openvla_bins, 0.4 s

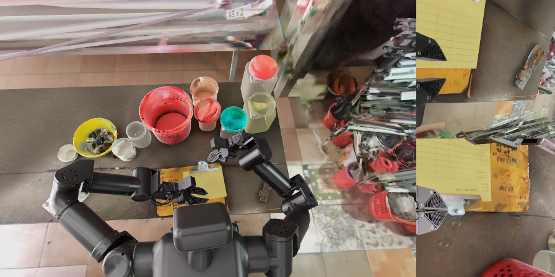R 15 103 1151, -57 40 72, -15 -91 38, 0. L -16 284 1119, 72 28 64, 16 83 -54, 25. Camera 1208, 1 -38 -92

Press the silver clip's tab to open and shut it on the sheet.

136 126 123 128 128 128 0 106 115 96 128 128 128 64
